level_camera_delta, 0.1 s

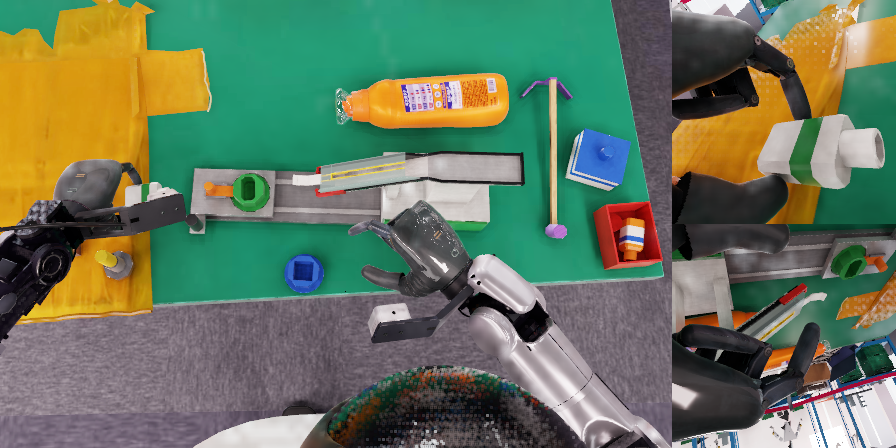R 37 800 164, -81 55 18, -27 -63 73, 53, tips 25 112 132, 35 138 156, 23 95 76, -2 102 77, -25 106 74. L -321 914 273, 19 98 4, 9 3 -100, 38, tips 46 -124 114, 48 -137 149, 20 -97 66, 0 -104 68, -17 -108 66. Camera 985, 0 97 24, 100 0 0

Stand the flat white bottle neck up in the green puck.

R493500499499500502499t500499501i500500500m500500500r500500500 L552482475499510487495t500500500r500500500
